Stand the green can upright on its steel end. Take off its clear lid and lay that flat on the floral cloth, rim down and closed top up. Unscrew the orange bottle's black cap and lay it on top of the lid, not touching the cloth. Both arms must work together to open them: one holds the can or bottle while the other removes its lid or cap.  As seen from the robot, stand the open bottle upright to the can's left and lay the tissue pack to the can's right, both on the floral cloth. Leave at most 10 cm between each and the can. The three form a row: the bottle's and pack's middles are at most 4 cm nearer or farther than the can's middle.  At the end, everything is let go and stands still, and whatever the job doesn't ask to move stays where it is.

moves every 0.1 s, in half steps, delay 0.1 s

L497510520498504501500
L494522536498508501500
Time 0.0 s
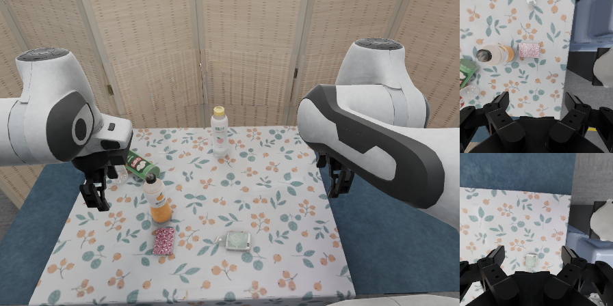C546 R558636356499600499506499400085e565551238 L432635348499600498507498400085e440550231

L490536561496514505500
L486550579495520506500
L488548573492518506500
L489552580489520505500
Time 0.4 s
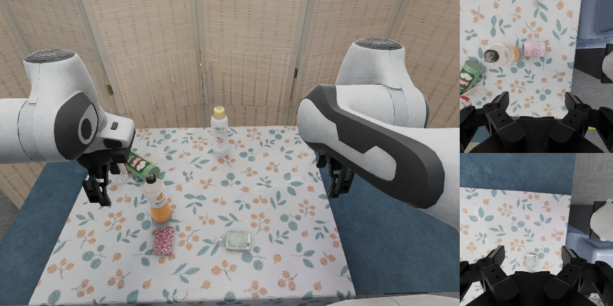C546 R558636356499600499506499400085e565551238 L431638353498600500503501400085e440549235

L489552584490522507500
L487552588491524509500
L486554594491524509500
L489556597491524509500
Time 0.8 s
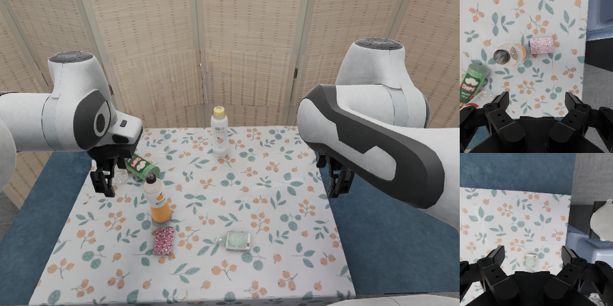C546 R558636356499600499506499400085e565551238 L429644363495600498495498400085e439544250

L488556600491526509500
L492542575492520506500
L492544575495520506500
L490544579495522506500
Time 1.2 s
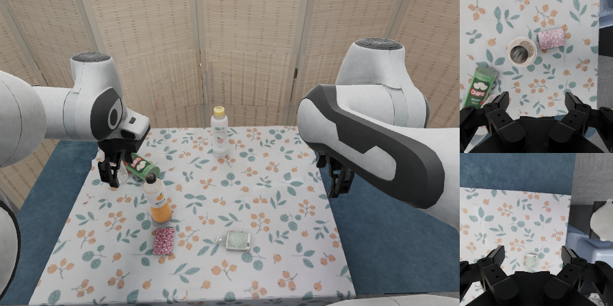C546 R558636356499600499506499400085e565551238 L428652377491600496484495401085e438543268

L490548589496524508500
L493538569495520506500
L492544575495520506500
L492546580496522508500
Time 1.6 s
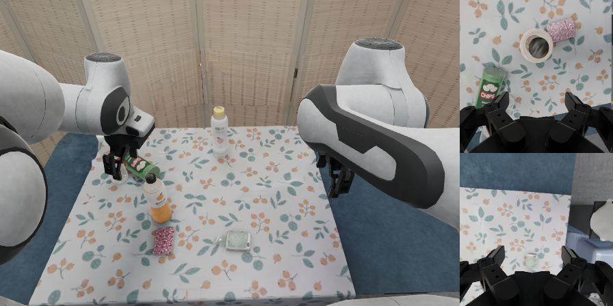C546 R558636356499600499506499400085e565551238 L427657386489599496475494403085e437544280

L490550591496524508500
L493542572497520507500
L492546575495520506500
L492548580496522508500
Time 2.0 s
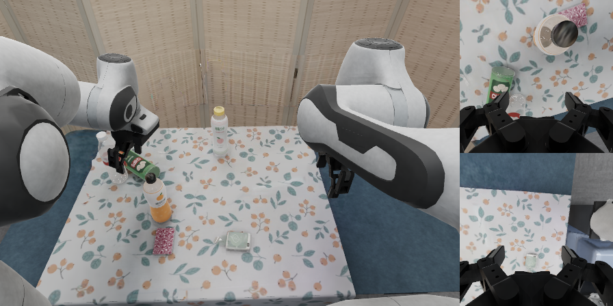C546 R558636356499600499506499400085e565551238 L426662396485599497467492406085e436547291

L489550590496524508500
L493540572497518507500
L492546577496520505500
L490548581497522507500
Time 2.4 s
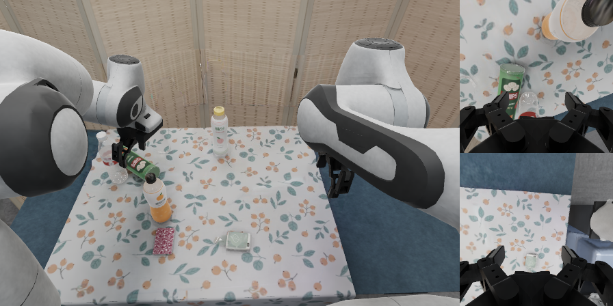C546 R558636356499600499506499400085e565551238 L424666405482598497460490409085e436550300

L487550588497524507500
L488554595499524508500
L486556594497524507500
L489550580499520506500
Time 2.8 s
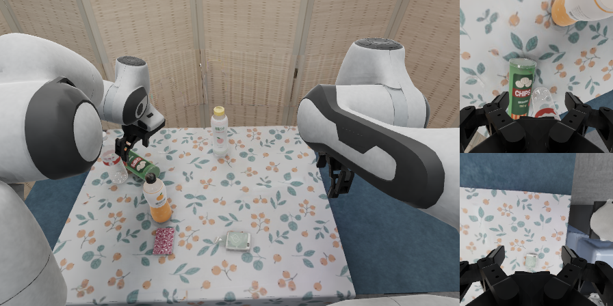C546 R558636356499600499506499400085e565551238 L423671415480598499452489413085e435555310

L490548569499518506500
L489542557499516506500
L491536549499516506500
L491528536499512506500
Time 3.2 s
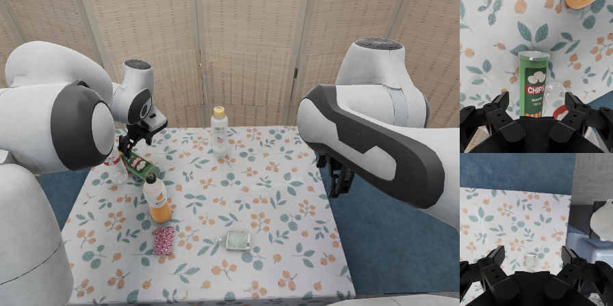C546 R558636356499600499506499400085e565551238 L422678425478598500445488417085e435562319

L493528525499510506500
L493528515498508504500
L495528511500506503500
L494530509500506503500
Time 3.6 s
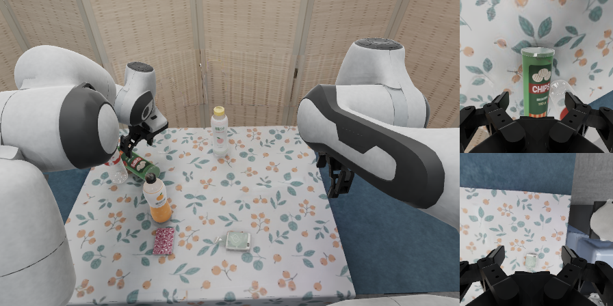C546 R558636356499600499506499400085e565551238 L421681428477597501443487419085e435564322

L493530507500506503500
L492530506500506503500
L492528506501506504500
L492522506501506504500
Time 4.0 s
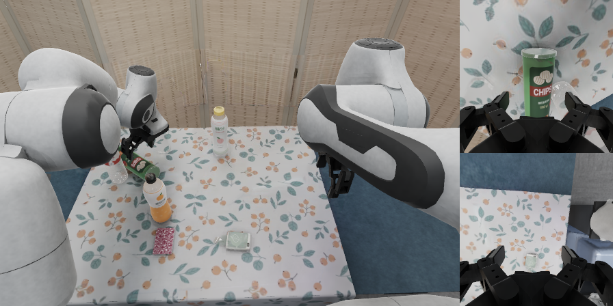C546 R558636356499600499506499400085e565551238 L421684428477597501442487420085e435565323

L492516503
L494512502
L494510502
L494510502
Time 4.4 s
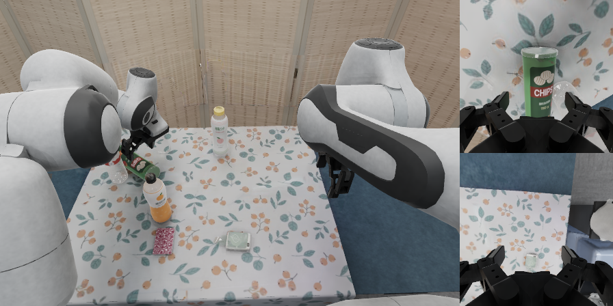C546 R558636356499600499506499400085e565551238 L421685428476597502441487420085e435566324

L496510501
L497510500
L500506500
hold
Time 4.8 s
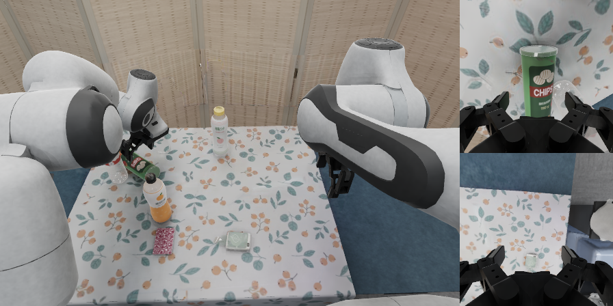C546 R558636356499600499506499400085e565551238 L420686429475597502440486421085e435567324

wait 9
L496526495
L494548492
L492566489499502498500
L492576486
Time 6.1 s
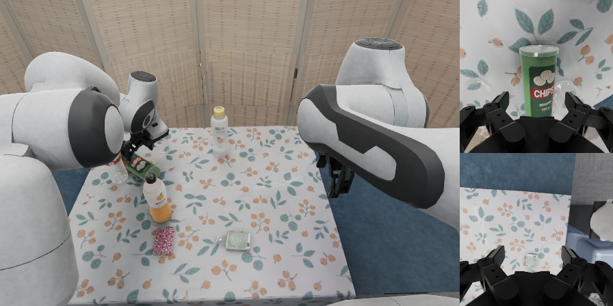C546 R558636356499600499506499400085e565551238 L420687429475597502440486421085e435567325

L495572486
L496560488
L497546492
L497534492
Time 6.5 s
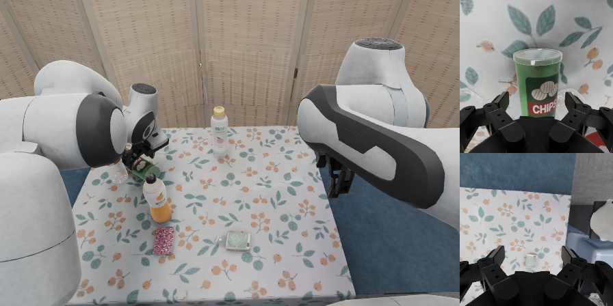C546 R558636356499600499506499400085e565551238 L419698427475597502439486422085e434571328

L497528492
L498528494
L497530492
L499532491
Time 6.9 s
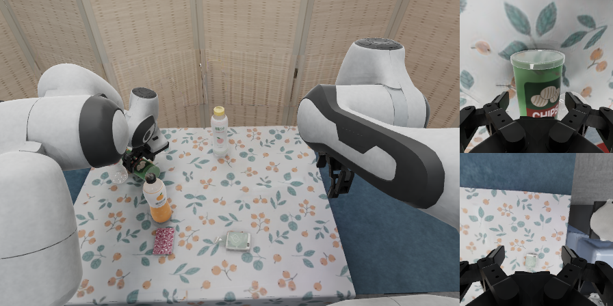C546 R558636356499600499506499400085e565551238 L419700427475597502438486423085e434572329

L499528491
L500522493
L500516493
L501512494
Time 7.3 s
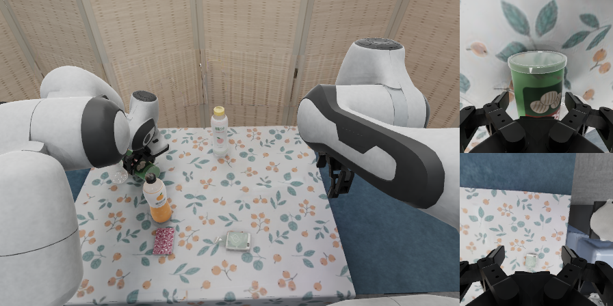C546 R558636356499600499506499400085e565551238 L419703427475597502438486423085e434573330

L501510494
L501510494
L501510494
L501508494
L500506497
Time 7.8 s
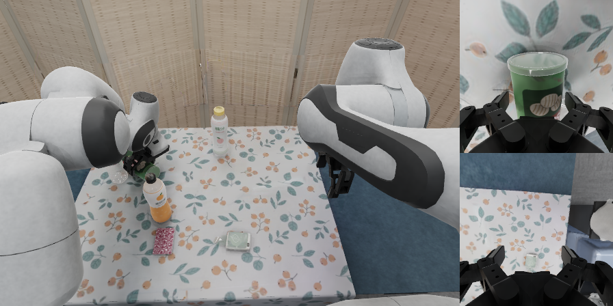C546 R558636356499600499506499400085e565551238 L419704427475597502439486422085e434574330

hold
hold
hold
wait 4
L503498500500500500460
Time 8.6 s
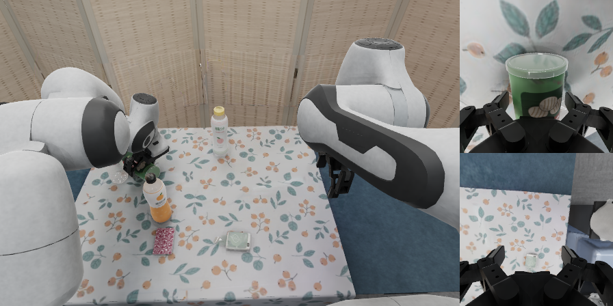C546 R558636356499600499506499400085e565551238 L418704426475597502439486422085e434574330

L500498500500500500460
L500498500500500500460
L500498500500500500460
L500498500500500500460
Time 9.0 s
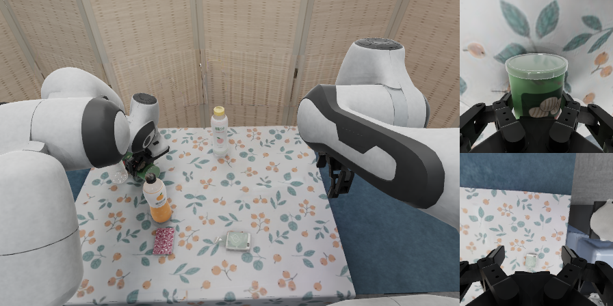C546 R558636356499600499506499400085e565551238 L419704426475597502439486422065e434574330

L500498500500500500460
L500498500500500500460
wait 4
L505478506499498498490
L511458512496496495490
L518446514493490490490
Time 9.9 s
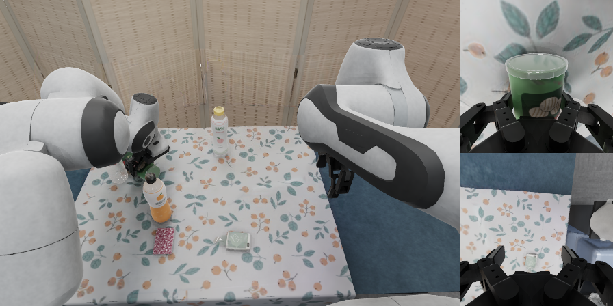C546 R558636356499600499506499400085e565551238 L419704426476597502439486422065e434574330

L523440515488484484490
L542440514485478476490
L558446515483476470490
L575450515483474463490
